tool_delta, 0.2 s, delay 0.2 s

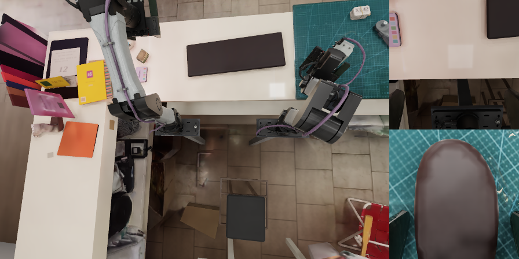R 399 852 367, 50 59 64, 79 0 -62, 87. L -257 565 400, 2 90 44, 100 -1 -2, 87. Camera 856, -16 98 13, 99 16 0

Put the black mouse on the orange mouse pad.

R498500500500499500444 L500500500
